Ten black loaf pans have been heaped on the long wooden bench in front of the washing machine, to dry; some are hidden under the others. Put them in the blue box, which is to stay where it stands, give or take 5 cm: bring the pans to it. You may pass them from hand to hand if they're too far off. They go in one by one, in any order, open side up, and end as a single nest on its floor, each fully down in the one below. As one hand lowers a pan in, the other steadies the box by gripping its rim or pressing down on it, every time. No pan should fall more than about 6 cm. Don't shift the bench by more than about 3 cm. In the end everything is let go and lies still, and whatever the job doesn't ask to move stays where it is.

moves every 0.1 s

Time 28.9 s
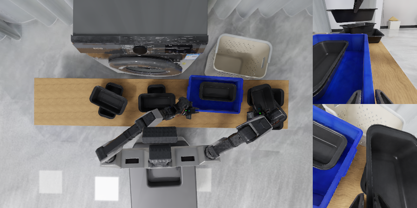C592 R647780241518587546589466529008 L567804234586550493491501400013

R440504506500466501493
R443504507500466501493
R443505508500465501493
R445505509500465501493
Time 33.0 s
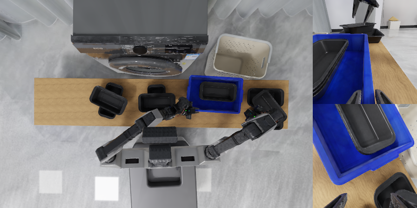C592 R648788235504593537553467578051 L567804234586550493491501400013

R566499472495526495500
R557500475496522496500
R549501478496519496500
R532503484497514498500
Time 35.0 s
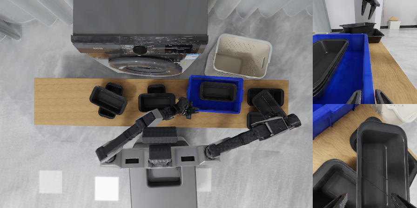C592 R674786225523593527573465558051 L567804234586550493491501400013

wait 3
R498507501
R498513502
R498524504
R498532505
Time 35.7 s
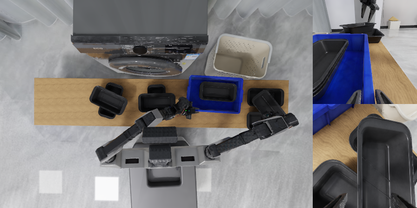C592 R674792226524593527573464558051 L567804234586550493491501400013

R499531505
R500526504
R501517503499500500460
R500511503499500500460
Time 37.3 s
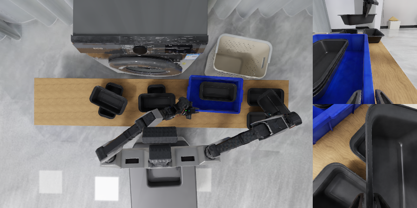C592 R673786227521595525576468557008 L567804234586550493491501400013

R502495502
R503495503
R503495503
R503495503
R503496502
R502496502
R502496502
R502496502
R503495503
R503495502
R502496502
R502497502
R502497502
R502497502
R502497502
R502497502
R502497502
R502497502
R501497501
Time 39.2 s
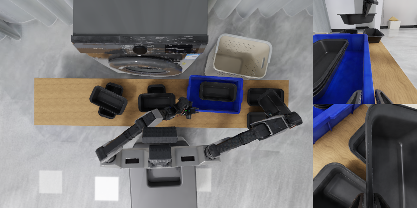C592 R674785227521594526575467557008 L567804234586550493491501400013

R501498501
hold
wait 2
R493500502500497499493
R485500504500495499493
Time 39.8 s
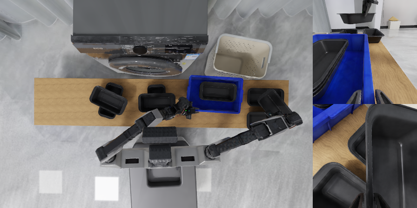C592 R673784228522594526573466559008 L567804234586550493491501400013

R465500510500490500493
R449500515500485501493
R437499519500481501493
R434498520500480500493
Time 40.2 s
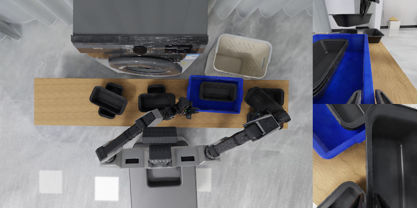C592 R654785233516594530560467573008 L567804234586550493491501400013

R432498522501479500493
R432498522500479500493
R433498521500479500493
R433498522500479500493
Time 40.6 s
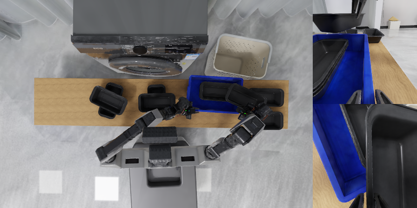C592 R629784241507594533538467586008 L567804234586550493491501400013

R433498523500478500493
R432499524501478501493
R440509521501481501493
R448519518500484501493
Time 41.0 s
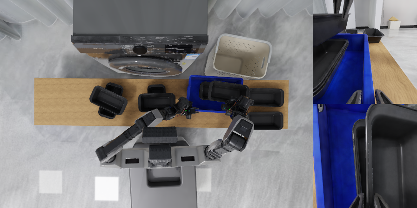C592 R606785250499593536513464593008 L567804234586550493491501400013

R468532508499490501493
R483541501498495501493
R494541494496500501493
R495536494496500501493
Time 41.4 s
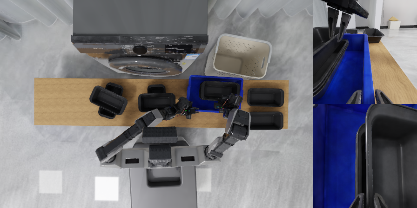C592 R600798252496593536507465593008 L567804234586550493491501400013

R497525494
R498517496
R498510496499500501529
R498506497499500501529
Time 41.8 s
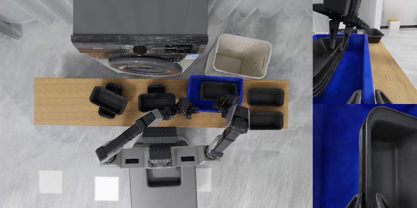C592 R600803252496593536507464593022 L567804234586550493491501400013

R498504496498500501521
R498503495498500501505
R498503495
R498503495
R498503495
R498503495
R498503495
R498503496
R498503497
R498502497
R499502497
R499502497
R499502497
R498502497
R498502497
R499502497
R499502497
R499502497
R499502497
R499502497
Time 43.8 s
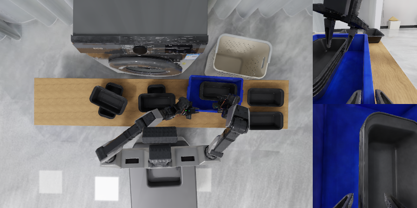C592 R600803252496593536507465593035 L567804234586550493491501400013

R500501498
hold
hold
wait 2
R499491499500500500516
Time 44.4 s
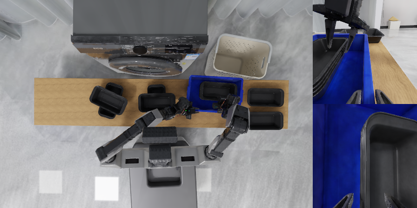C592 R600803251495594534507466594038 L567804234586550493491501400013

R500481497500500500516
R514470489502500498510
R528463482503501495500
R547478470503504492500
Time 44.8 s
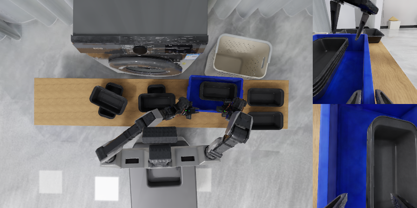C592 R606794245498594535505465594051 L567804234586550493491501400013

R557494464503504491500
R562507456501505491500
R562510454500506492500
R562510454501506492500
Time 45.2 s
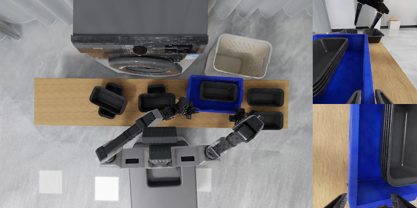C592 R629794231511591539501460592051 L567804234586550493491501400013

R562510454501506492500
R562511453501506492500
R563511455501506492500
R562511455501506493500
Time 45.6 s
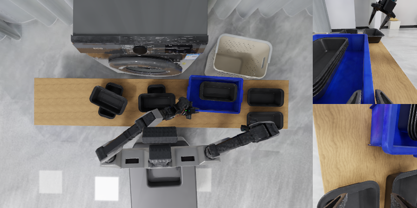C592 R653797215523589540500458591051 L567804234586550493491501400013

R561510455501505493500
R554509459501504493500
R546509464501504494500
R532507475501503496500
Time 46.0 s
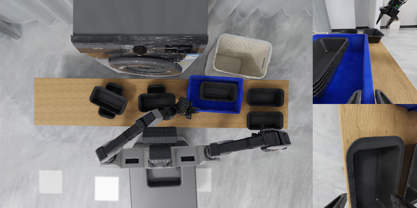C592 R673800201533585541500457590051 L567804234586550493491501400013

R522505482501502498500
R511503491
R505501497
hold
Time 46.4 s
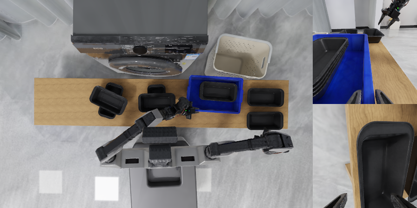C592 R677801198534585541501456590051 L567804234586550493491501400013

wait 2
R501505501
R501511502
R501522504
R501531505
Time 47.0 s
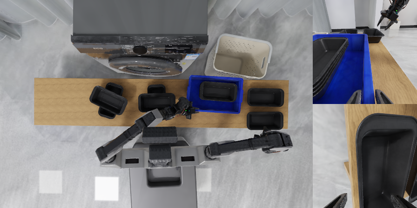C592 R679805199536584542499455590051 L567804234586550493491501400013

R501530506
R501525505
R502516504499500500460
R503510503499499500460
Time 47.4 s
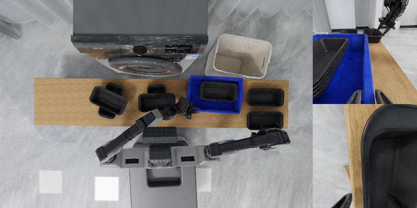C592 R679813201534584541500456590029 L567804234586550493491501400013

R502505502500500500462
R502502501500500500481
R500501501500500500493
R500501501500500500493
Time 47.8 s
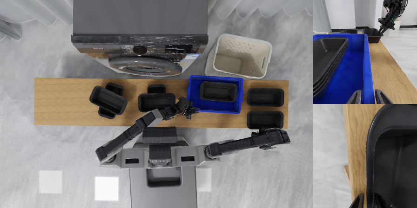C592 R679814201534584541500456590007 L567804234586550493491501400013

R500492500500500500493
R500483500
R500466500
R503451501
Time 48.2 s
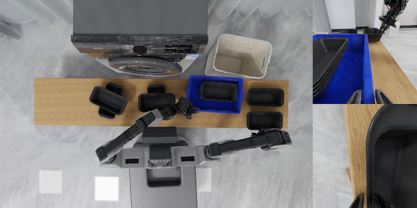C592 R677809200531586540504457590007 L567804234586550493491501400013

R508453503501499495493
R509464503501499495493
R505481502
R503491501
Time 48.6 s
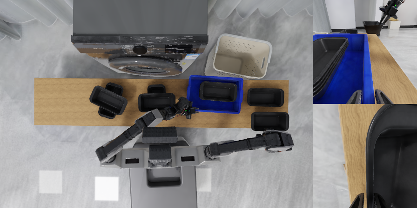C592 R678798201533585541502456590007 L567804234586550493491501400013

R503495501
R503496501
R503496501
R503496501
R503496501
R503496501
R502497501
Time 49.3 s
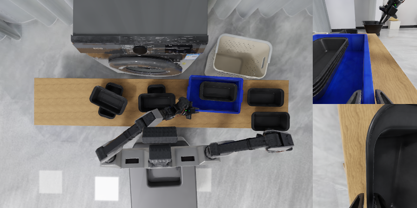C592 R678798201533585541502456590007 L567804234586550493491501400013

R502498500
hold
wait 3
R500490501
R499481501
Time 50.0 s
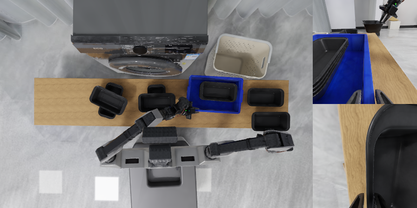C592 R678796201533585541502456590007 L567804234586550493491501400013

R487467510
R474459518
R455470531500500499493
R443486538499501499493
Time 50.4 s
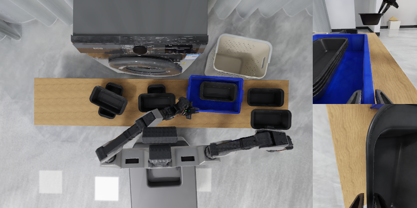C592 R668784208535585540503456590007 L567804234586550493491501400013

R434497542
R433498541500499499493
R435497541
R435497541500498499493
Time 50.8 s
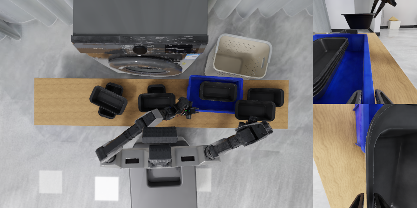C592 R643785222536585538507457590007 L567804234586550493491501400013

R439498539
R443497537501497499493
R447497535501497499493
R448498533501497500493
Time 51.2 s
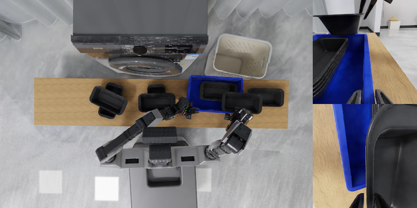C592 R622784234538585536508458590007 L567804234586550493491501400013

R449499532501497500493
R449499533501497500493
R448502533501497501493
R447505534501497501493
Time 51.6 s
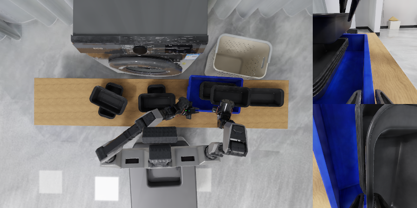C592 R604784246538584538509456589007 L567804234586550493491501400013

R460522525
R472537515499497500493
R488542502497500499493
R495540495496500500493
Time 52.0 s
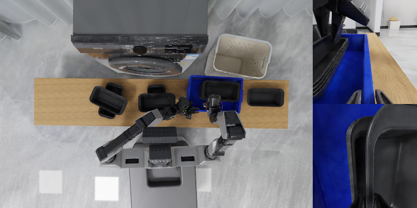C592 R594795253537584540507455589007 L567804234586550493491501400013

R500528494497500499493
R500520495
R501510496498500499529
R501505497499500499529
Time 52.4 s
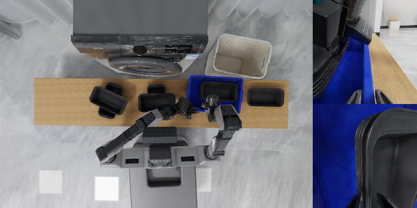C592 R594801252536585539507456590022 L567804234586550493491501400013

R500502497499501499522
R500502497499501499505
R500502496
R500502496
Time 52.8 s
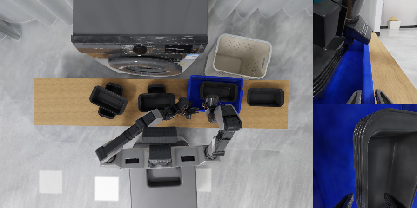C592 R594801253537584539507455589035 L567804234586550493491501400013

R500502497
R500502497
R500502497
R500502497
R500502496
R500502496
R500502496
R500502497
R500502497
R499493495498500500516
R497484493498500500516
R507470492500499501510
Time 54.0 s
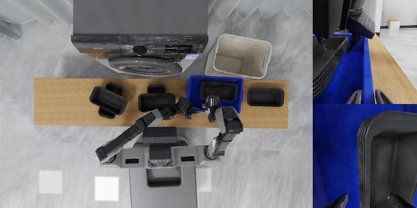C592 R594798251536586537507458591050 L567804234586550493491501400013

R518463491501498503500
R538473491501499504500
R549487492500499505500
R558498489498501504500
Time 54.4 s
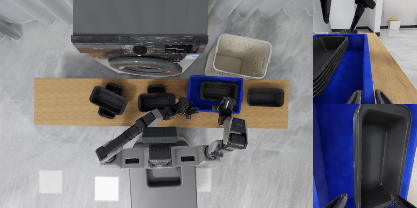C592 R607789249526588541504457590051 L567804234586550493491501400013

R561501488498501504500
R567505487497501506500
R572509485496501507500
R575512484496501508500
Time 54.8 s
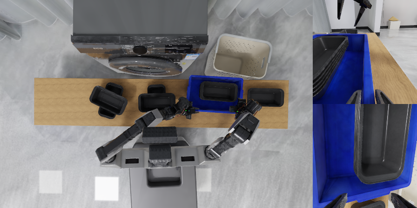C592 R632789247516590541502459591051 L567804234586550493491501400013

R574516483495500509500
R574519484495500509500
R573521485496500510500
R567522485496500510500
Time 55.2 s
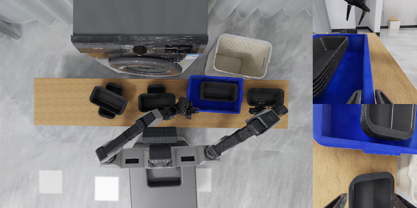C592 R659792244505592538501462593051 L567804234586550493491501400013

R563524485496500509500
R549522488497500508500
R538521490498500507500
R522517492498500506500
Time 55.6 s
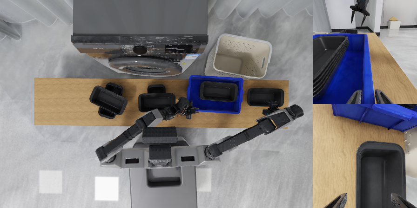C592 R678798241496593536502464593051 L567804234586550493491501400013

R515513494498500504500
R505508496
R501506497
R498505497
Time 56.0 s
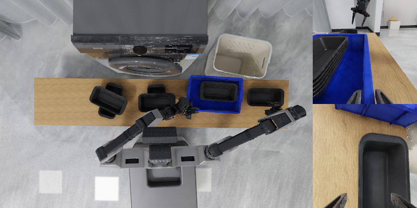C592 R681799240495594535502465594051 L567804234586550493491501400013

R497504498
R497504498
R497504498
R498504498
R498504498
R497504498
R497503498
R497503498
R498504498
R498504498
R496510498
R495516499
R493528500
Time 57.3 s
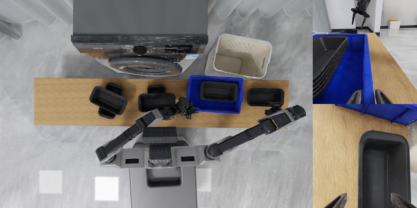C592 R681801241496593536502464593051 L567804234586550493491501400013

R492536502
R491536503498501503500
R492532502498501502500
R493522501498500501460
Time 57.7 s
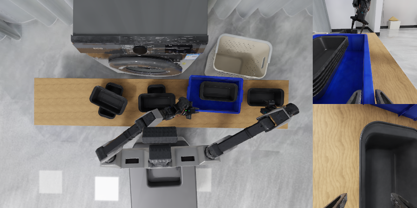C592 R680811243496593536502464593045 L567804234586550493491501400013

R494516500498500502460
R496510499499501502462
R496508498499501502480
R497506499499500501493
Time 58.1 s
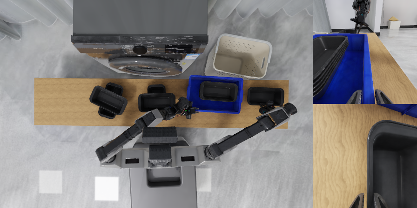C592 R679814243495593536503464593008 L567804234586550493491501400013

R497505499499500501493
R498495499499500501493
R499484500
R498469499
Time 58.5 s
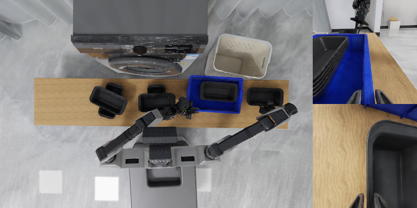C592 R678811242492594534504466594008 L567804234586550493491501400013

R501454501
R503457502
R503468503
R500487501
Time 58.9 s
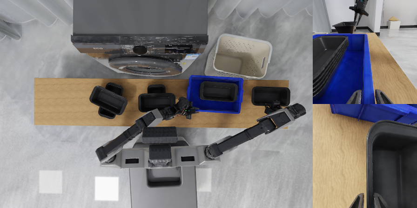C592 R679798242494594535504465594008 L567804234586550493491501400013

R499497500
hold
hold
R499492500
R499484500
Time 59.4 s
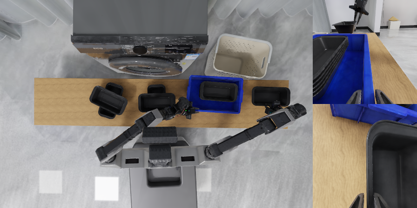C592 R678796242493594534504466594008 L567804234586550493491501400013

R488469502
R476459504
R455468508
R442483510500500499493
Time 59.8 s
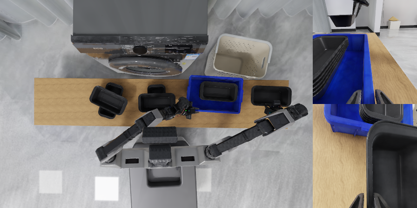C592 R668785243495594535505465594008 L567804234586550493491501400013

R430494510
R427496510500500500493
R428495510
R429495510
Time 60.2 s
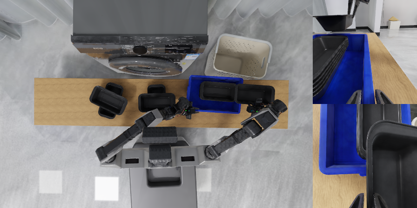C592 R642785246495594534508466594008 L567804234586550493491501400013

R429496509
R429496509500499499493
R429496509
R428497509
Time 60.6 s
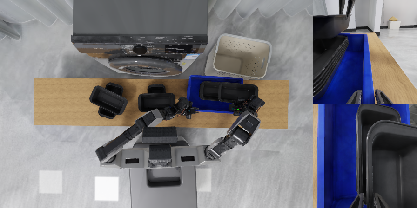C592 R615785249496594533509468594008 L567804234586550493491501400013

R434501509502497499493
R438505508502497500493
R456519505
R471530502
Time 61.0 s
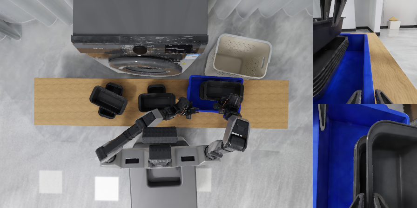C592 R596788253496593537507464593008 L567804234586550493491501400013

R487534499
R494533495497500500493
R498525495497501500493
R499517497
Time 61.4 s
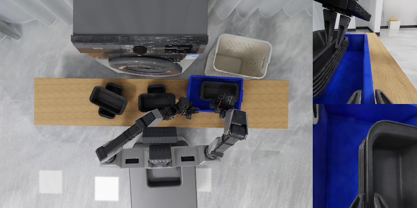C592 R594798252496594535508465594008 L567804234586550493491501400013

R499509498499500500529
R498505498499499500529
R498503497499500500522
R498503497498500500505
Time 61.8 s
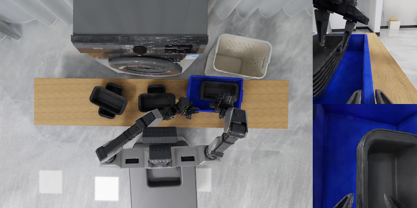C592 R594799253496593536507464593035 L567804234586550493491501400013

R498503497
R498503496
R499502497
R499502497
R499503497
R499503497
R499503497
R499502497
R499502497
R499502497
R499503497
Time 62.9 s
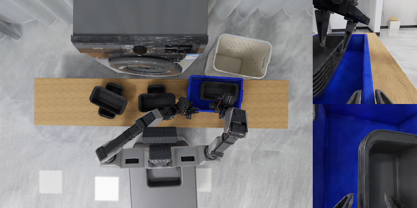C592 R594799252496593535507465593035 L567804234586550493491501400013

R499496496499500500516 L500499500500500500528
R499489495499500500516 L499499500500500500528
R500472494500500500510 L495491500500500500533
R501458493 L492482501500499499516
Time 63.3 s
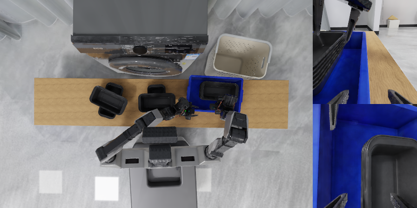C592 R593793250495594533507468594051 L565805233585551491490499400047

R502453495 L476470504502498500507
R502455496 L463460507505498501500
R501468496 L444468507507497504500
R501479497 L433479506509496506500
